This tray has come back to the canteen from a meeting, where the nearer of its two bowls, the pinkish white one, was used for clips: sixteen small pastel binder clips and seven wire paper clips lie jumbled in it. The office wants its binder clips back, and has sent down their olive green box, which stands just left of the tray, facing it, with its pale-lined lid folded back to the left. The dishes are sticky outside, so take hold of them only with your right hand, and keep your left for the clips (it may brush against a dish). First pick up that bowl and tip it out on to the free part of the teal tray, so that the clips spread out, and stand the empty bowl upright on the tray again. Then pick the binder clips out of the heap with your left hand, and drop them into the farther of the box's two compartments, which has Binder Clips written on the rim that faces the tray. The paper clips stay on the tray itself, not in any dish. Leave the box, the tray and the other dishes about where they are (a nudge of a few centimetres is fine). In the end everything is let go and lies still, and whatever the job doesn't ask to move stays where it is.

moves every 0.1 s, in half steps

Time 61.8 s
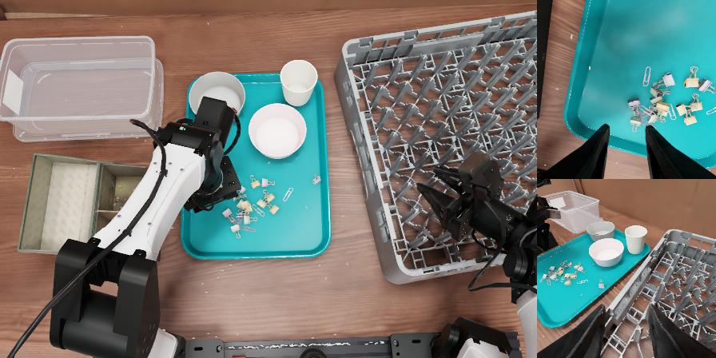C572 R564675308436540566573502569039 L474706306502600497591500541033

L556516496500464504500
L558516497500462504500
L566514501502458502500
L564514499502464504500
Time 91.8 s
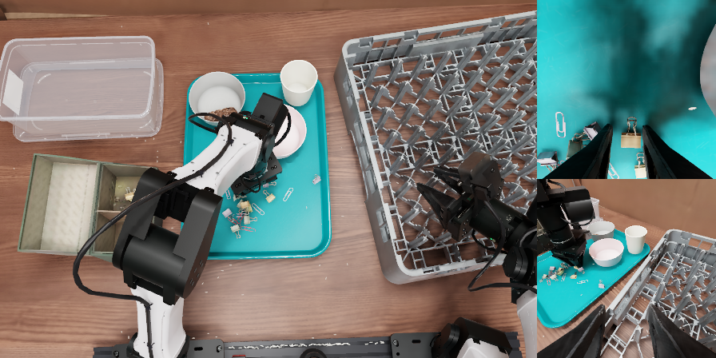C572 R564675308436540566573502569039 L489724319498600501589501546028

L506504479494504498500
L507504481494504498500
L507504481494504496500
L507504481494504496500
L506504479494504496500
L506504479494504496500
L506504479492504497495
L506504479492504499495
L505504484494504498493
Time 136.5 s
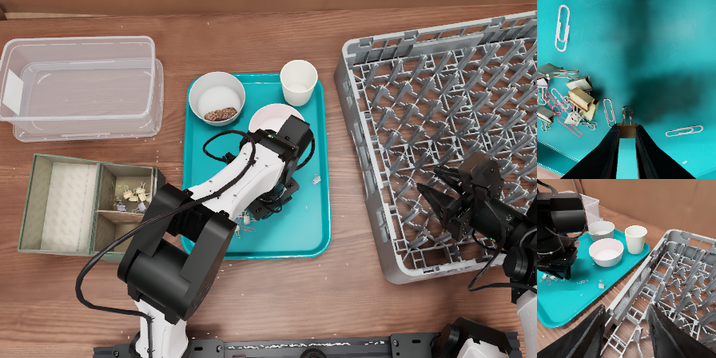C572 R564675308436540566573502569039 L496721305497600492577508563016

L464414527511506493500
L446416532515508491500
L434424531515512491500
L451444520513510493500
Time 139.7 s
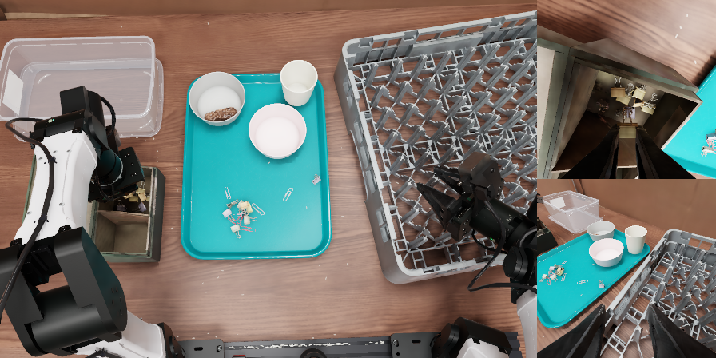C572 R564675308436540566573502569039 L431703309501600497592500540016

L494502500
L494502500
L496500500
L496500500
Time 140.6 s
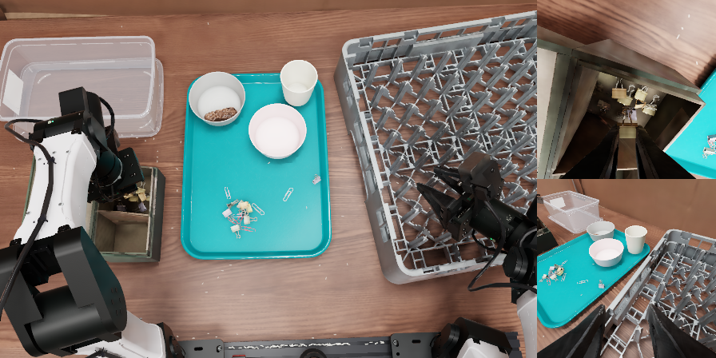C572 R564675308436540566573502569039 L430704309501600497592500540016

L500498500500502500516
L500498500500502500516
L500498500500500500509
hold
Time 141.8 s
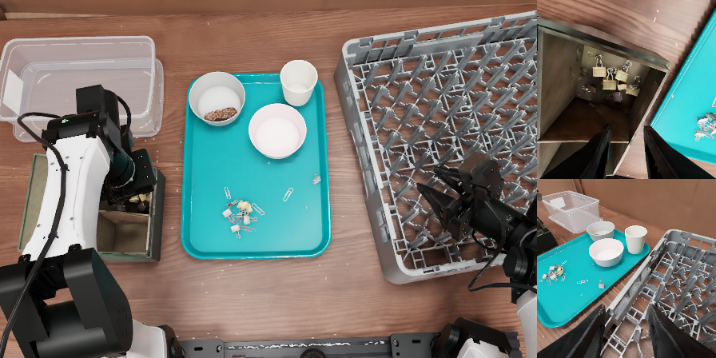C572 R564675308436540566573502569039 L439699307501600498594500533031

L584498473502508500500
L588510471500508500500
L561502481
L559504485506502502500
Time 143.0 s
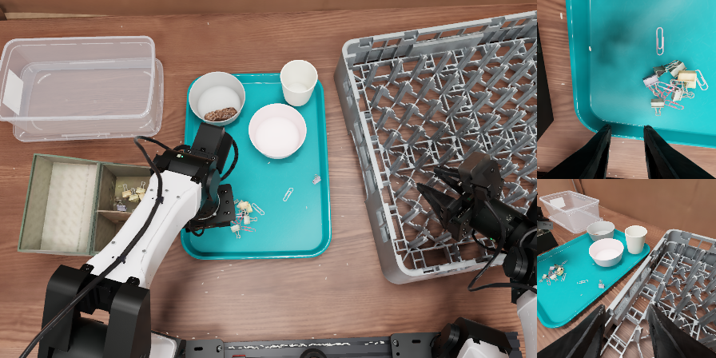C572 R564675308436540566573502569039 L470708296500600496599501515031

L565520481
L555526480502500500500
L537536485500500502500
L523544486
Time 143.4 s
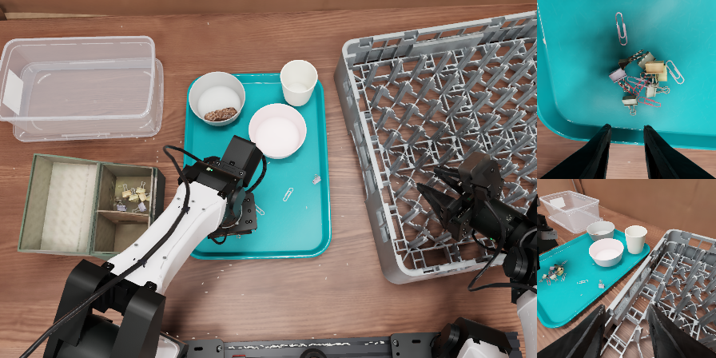C572 R564675308436540566573502569039 L480713294501600499599499512031

L511534487
L505530490
L506528494
L504532494
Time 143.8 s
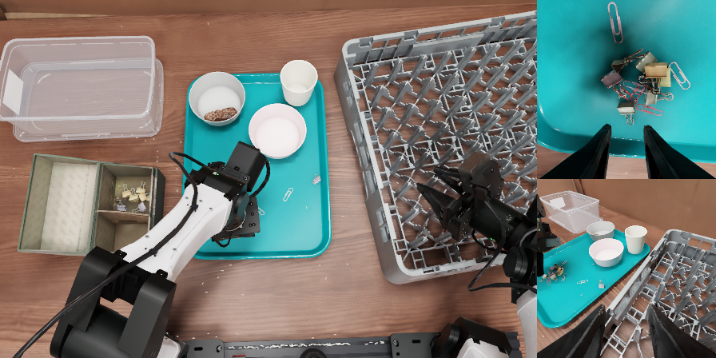C572 R564675308436540566573502569039 L481717294501600499599499512031

L501524492
L501520492
L502518496
L500522496
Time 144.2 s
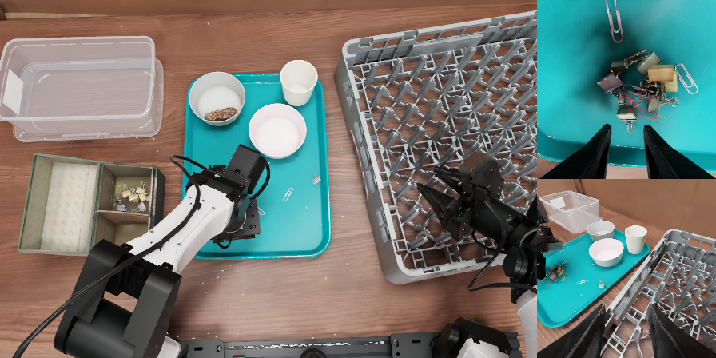C572 R564675308436540566573502569039 L481720294501600499599499512031

L500524494
L498522494
L498516494
L500510496
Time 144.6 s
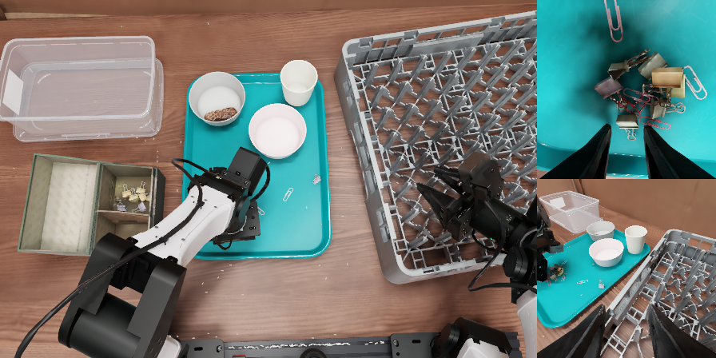C572 R564675308436540566573502569039 L481722293501600498599499512031

L500506496
L500506496
L500506496
L500506496
L500506496
L502504498
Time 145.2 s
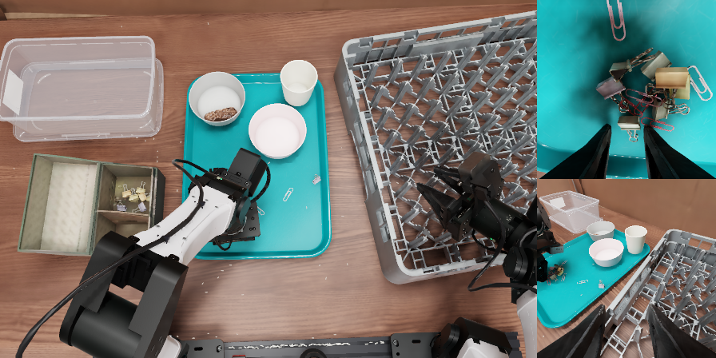C572 R564675308436540566573502569039 L481723293500600498599500512031

hold
hold
hold
hold
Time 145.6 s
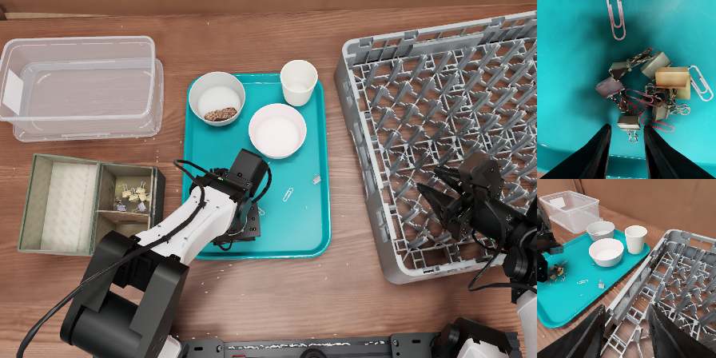C572 R564675308436540566573502569039 L481723293499600498599501513031

hold
L500500502500500498495
L500502506500500498495
L500502504498500500493
L498500504498500500493
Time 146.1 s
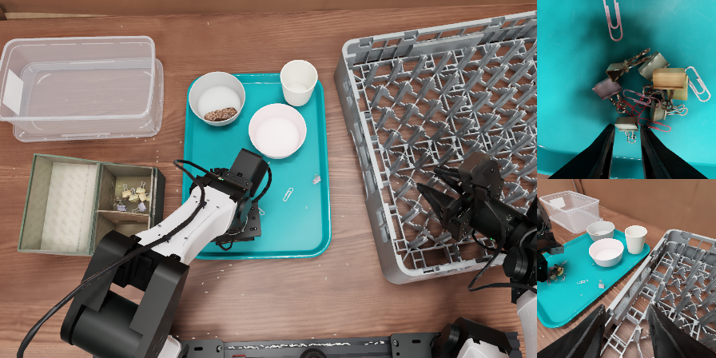C572 R564675308436540566573502569039 L481723293500600498599500513023

L499484508498500500493
L499466512500500502493
L501450518502500500493
L506436528508500497493
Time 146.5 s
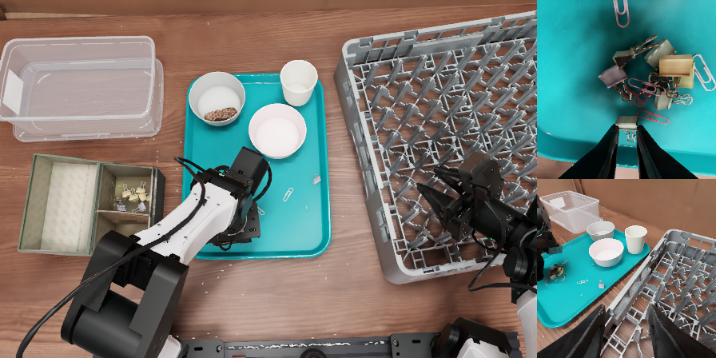C572 R564675308436540566573502569039 L480721291498600493599503512018

L508426529510500495495
L508418529514500495495
L511434531515500493507
L508452529515500493500
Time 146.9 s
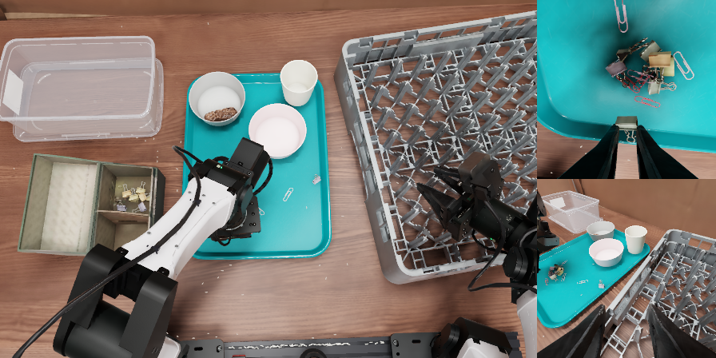C572 R564675308436540566573502569039 L481714292498600494599503512018

L506466524512500495500
L506470522510500495500
L506470522510500495500
L506470522510500495500
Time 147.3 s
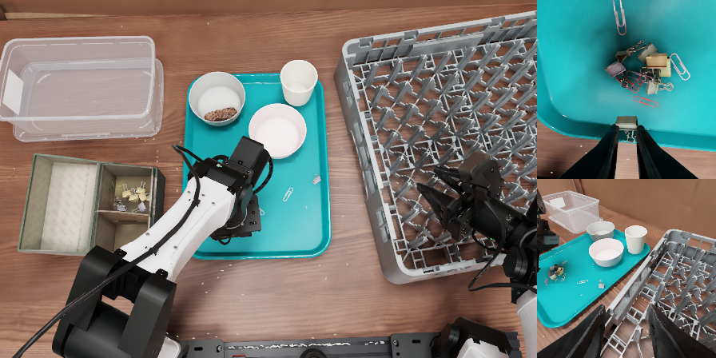C572 R564675308436540566573502569039 L481713293499600495599502512018

L506474520510500495500
L503484512506500498500
L500492504
hold
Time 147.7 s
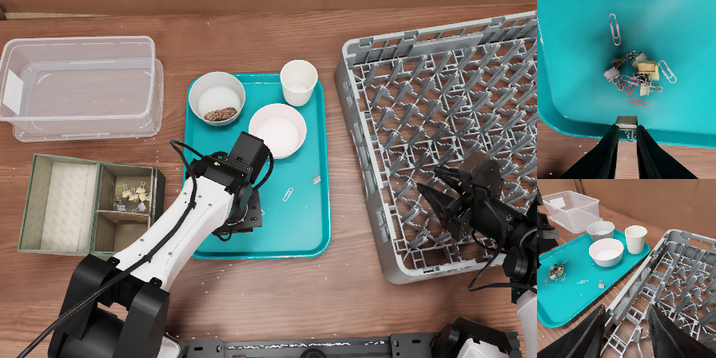C572 R564675308436540566573502569039 L482710295500600498599500512018

hold
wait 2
L486494505
L473490508
L447480516
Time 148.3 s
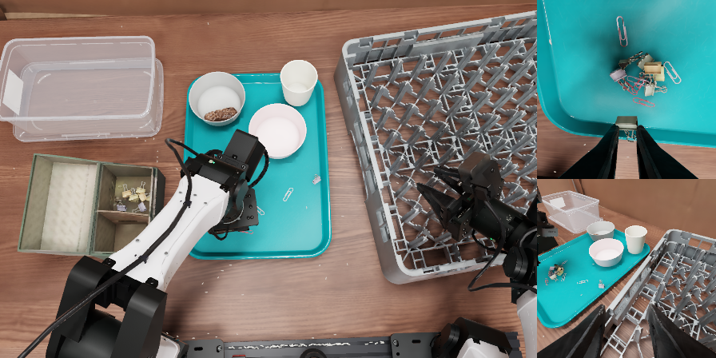C572 R564675308436540566573502569039 L479709295500600497599500513018

L431472522502500500500
L430472524
L430472524502502500500
L428472522
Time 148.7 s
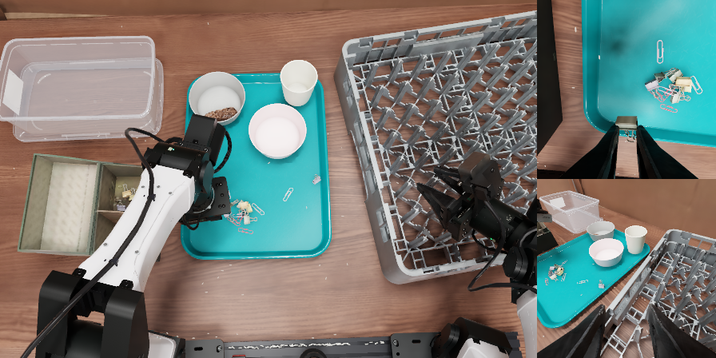C572 R564675308436540566573502569039 L467704299500600498599500517018

L424472522
L449480518
L449482516502506500500
L439482517500504500500
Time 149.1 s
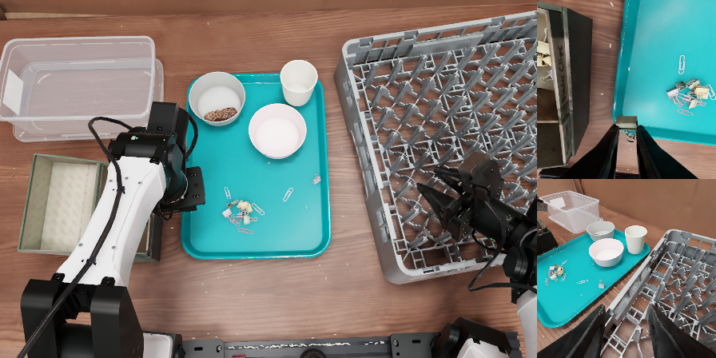C572 R564675308436540566573502569039 L457700302500600499599500517018

L424478522500500500500
L447488516
L447500514
L439510513494504498500
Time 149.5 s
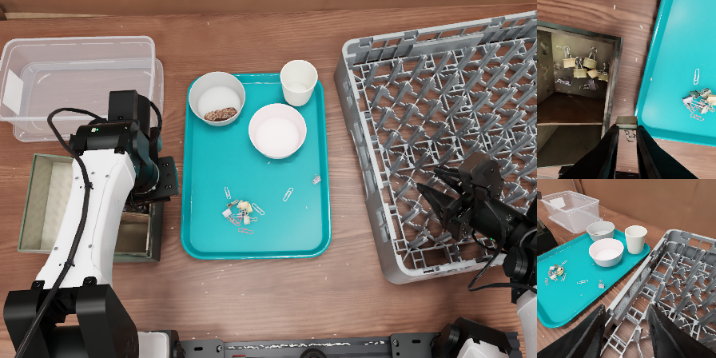C572 R564675308436540566573502569039 L446695305500600501598500519018

L429512518494502498500
L445514514494502498500
L461526509492504497500
L470534506492504497500
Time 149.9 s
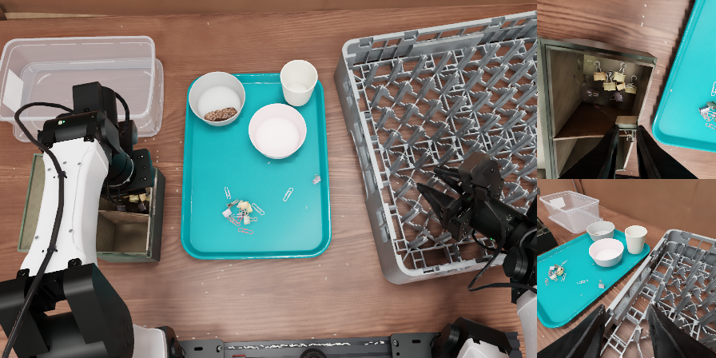C572 R564675308436540566573502569039 L437696308499600501598500520018

L474540504492504497500
L478538506494502498500
L480534506
L484534503
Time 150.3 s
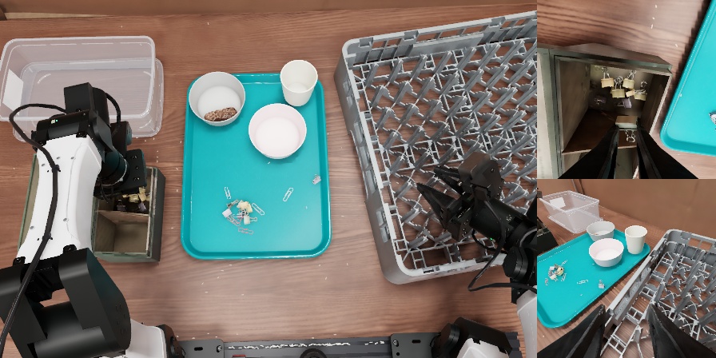C572 R564675308436540566573502569039 L433698309499600500598501519018

L484534501494502496500
L486536499494500496500
L484536499494500496500
L490532499494500496500
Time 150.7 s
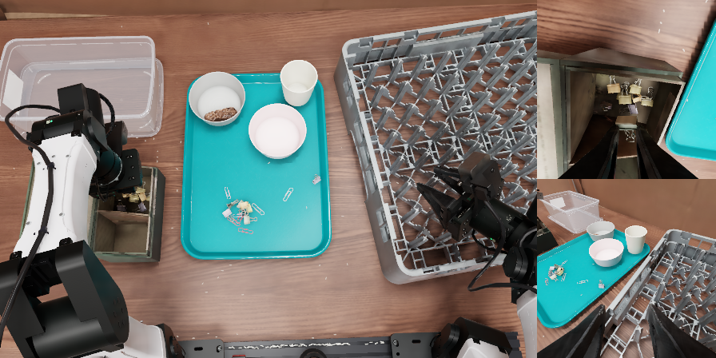C572 R564675308436540566573502569039 L431700309499600500598501519018

L494530496494500496500
L498526496494500496500
L498526496494500496500
L498526496494500498500
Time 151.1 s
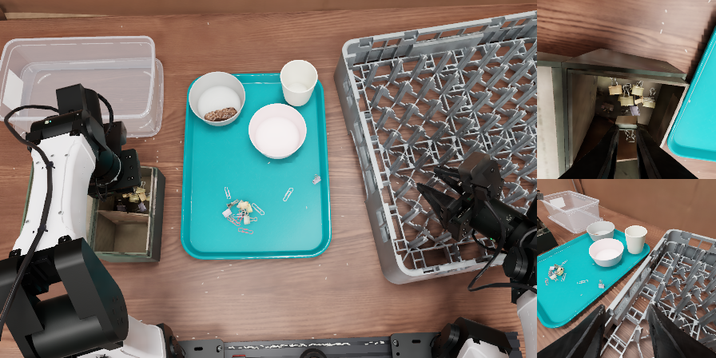C572 R564675308436540566573502569039 L430700310499600500598501519018

L498526494494500498500
L500522494494500498500
L501514492
L501510492
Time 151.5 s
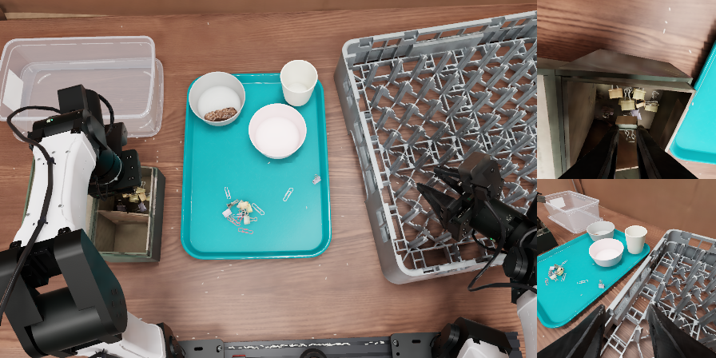C572 R564675308436540566573502569039 L430703310500600499598500519018

L502508494
L502506494
L502504496
L502502496
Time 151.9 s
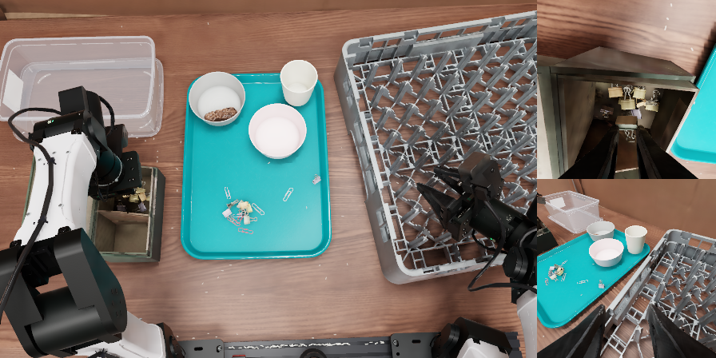C572 R564675308436540566573502569039 L430703309500600498598500519018

hold
hold
hold
hold
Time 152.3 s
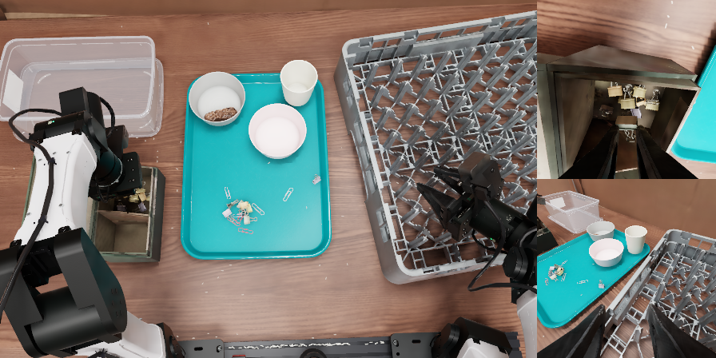C572 R564675308436540566573502569039 L430704309500600498598500519018

L500500502500500500514
L500500502500500500512
L500498502500500500506
hold
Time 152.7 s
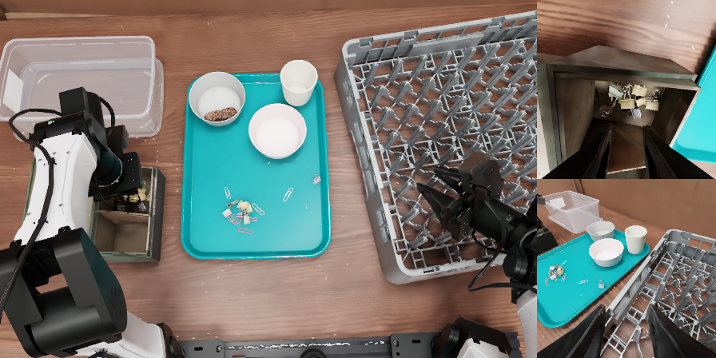C572 R564675308436540566573502569039 L430704309500600498598500519029

hold
hold
L504480502502500498500
L510462501
L538458503504498496500
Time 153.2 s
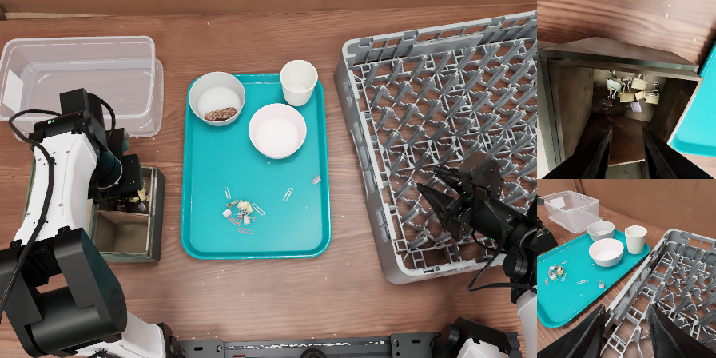C572 R564675308436540566573502569039 L431703307501600494598500519029

L563456515510496495500
L581456516513496493500
L591464513515494491500
L593478505513490489500
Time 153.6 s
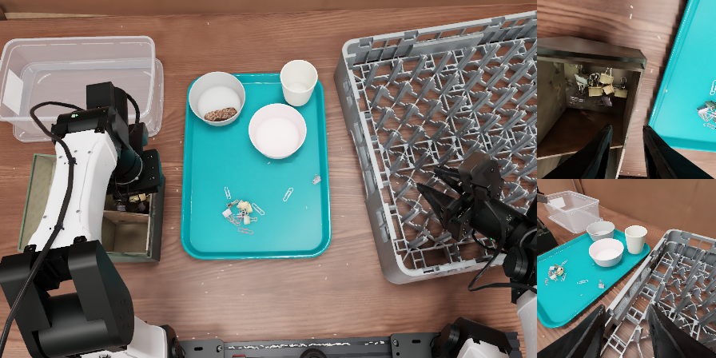C572 R564675308436540566573502569039 L442700308503600497598497518029

L596496494507490487500
L570498494505490490500
L568502495505490490500
L574504496507490489500
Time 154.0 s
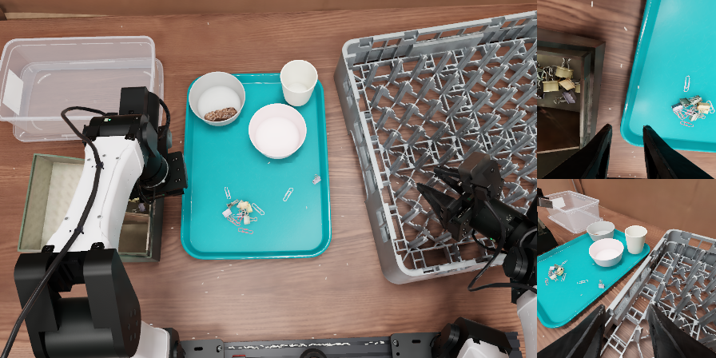C572 R564675308436540566573502569039 L453702308507600497598493520029

L592510493507490487500
L570502492505490490500
L567502491505490490500
L574504494507490489500
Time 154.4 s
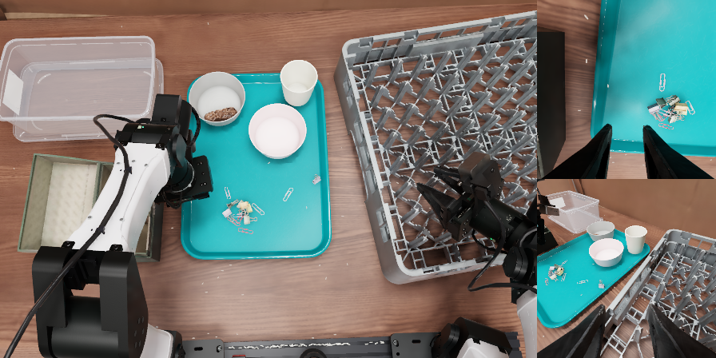C572 R564675308436540566573502569039 L464706308511599499597490521029

L582506491507492487500
L583508489505490488500
L581508489503490488500
L575510490501490488500
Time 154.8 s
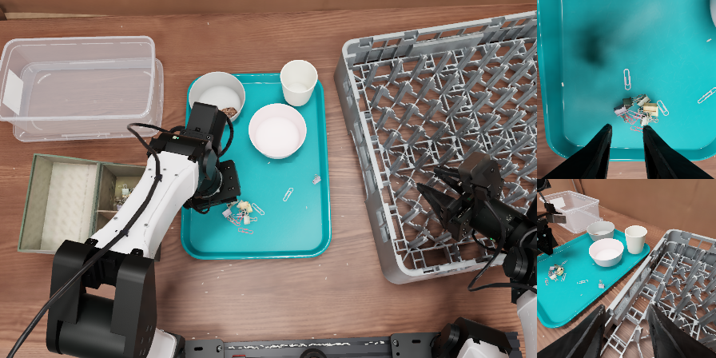C572 R564675308436540566573502569039 L477709307515599503596485522029

L567516489501490490500
L551528488497492492500
L537538485496492494500
L523532486494494496500
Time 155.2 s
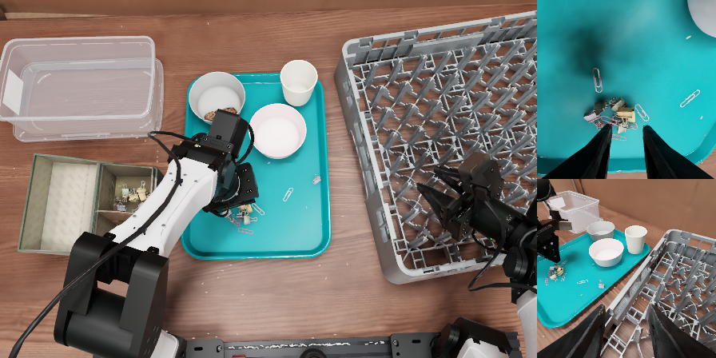C572 R564675308436540566573502569039 L484713308518598505595481524029

L515530485494496496500
L511526489
L509528489
L509520487
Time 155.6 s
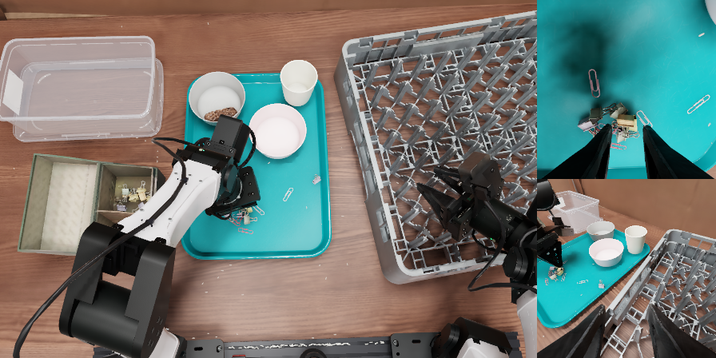C572 R564675308436540566573502569039 L484717307518598504595481525029

L507516489
L507516491
L505520492
L505522490
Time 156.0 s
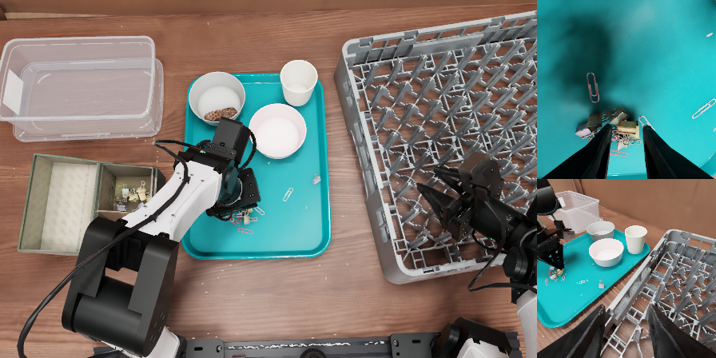C572 R564675308436540566573502569039 L484720307519598504595481525029

L503520490
L503514492
L503510490
L503506490
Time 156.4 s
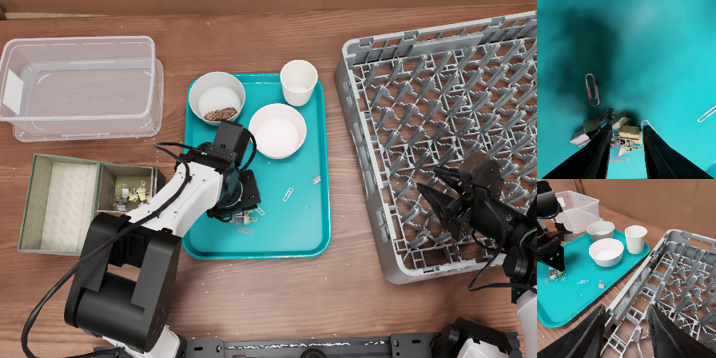C572 R564675308436540566573502569039 L484721307519598504595481525029

L505504492
L506504494
L504504494
L504502494
L504502496
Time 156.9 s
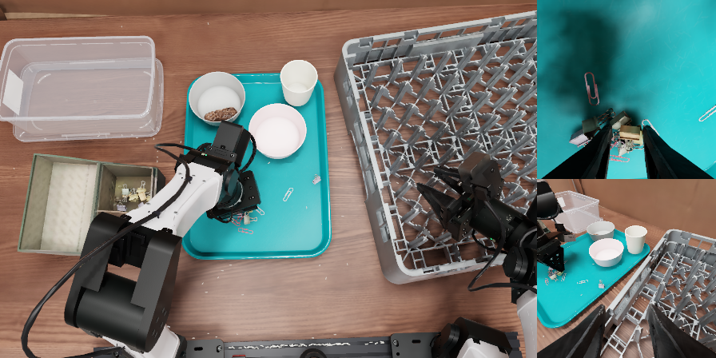C572 R564675308436540566573502569039 L485721307519598504595481525029

L504502496
L502500496
L502500496
hold
hold
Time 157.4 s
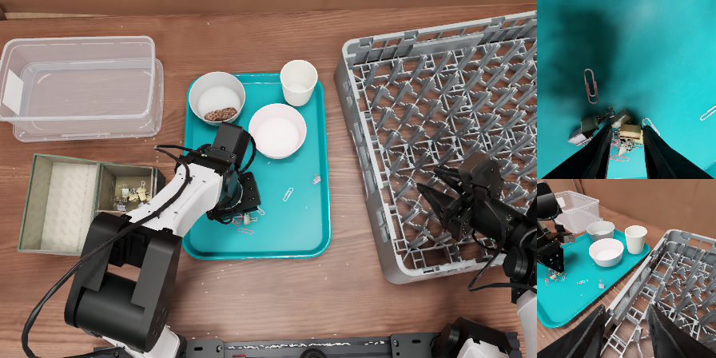C572 R564675308436540566573502569039 L485722306520598503595480526029

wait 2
L502498502502500500495
L504498502502500500495
L504498502502500502493
L504498502502500500493
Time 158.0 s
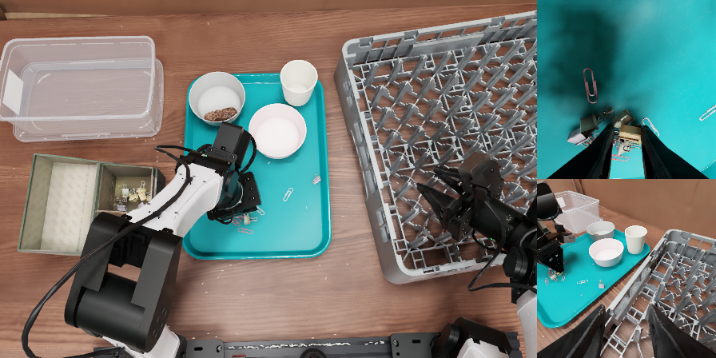C572 R564675308436540566573502569039 L485722306520598503594480526025

L502484506502500500493
L501468508502502500495
L499454508502502500507
L497440516506502500500
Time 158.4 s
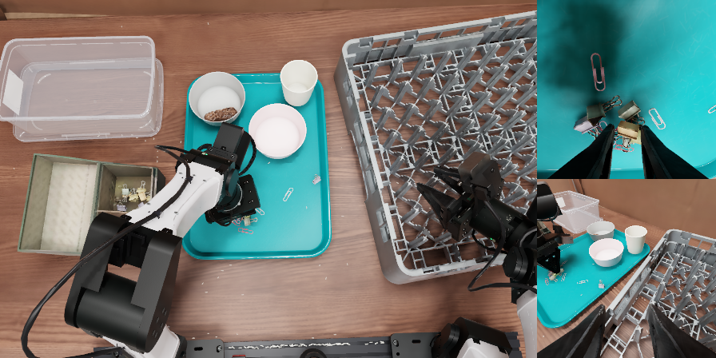C572 R564675308436540566573502569039 L484721303518598497595484527025

L498428528514502497500
L499420534518500495500
L501436532516502495500
L500454530514502497500
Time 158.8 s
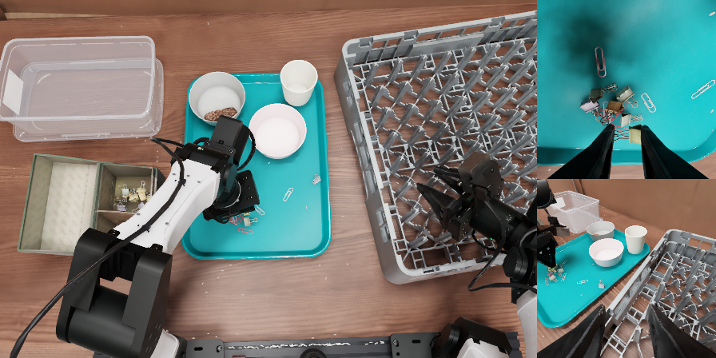C572 R564675308436540566573502569039 L484714303518598498595483527025

L500468526512502497500
L500470524512502497500
L500470524512502497500
L500470524512502497500
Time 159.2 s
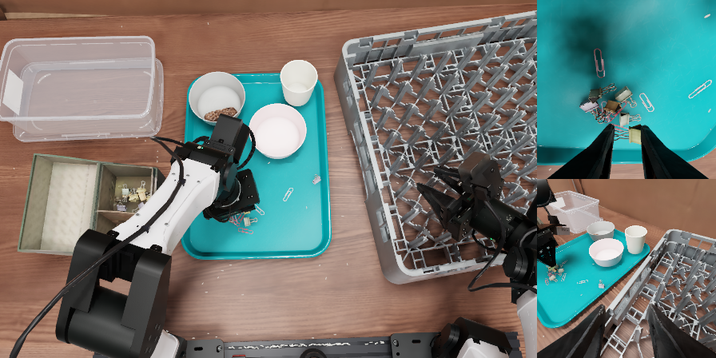C572 R564675308436540566573502569039 L484713304519598500595482526025

L500474522510502497500
L497482514506500498500
L496492506
hold
